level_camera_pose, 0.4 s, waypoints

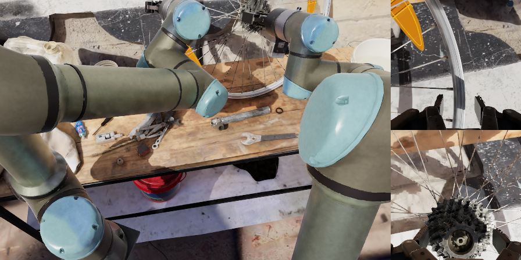R 190 557 808, -28 44 85, -95 -24 -19, 88. L -87 513 797, -27 44 86, -96 -22 -19, 47. Camera 841, 0 82 57, 100 0 0
R548639452472544585405476481088 L478628449473544586404478481047

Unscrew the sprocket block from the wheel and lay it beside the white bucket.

R547640453472544585405476481088 L478629450473544586404478481044
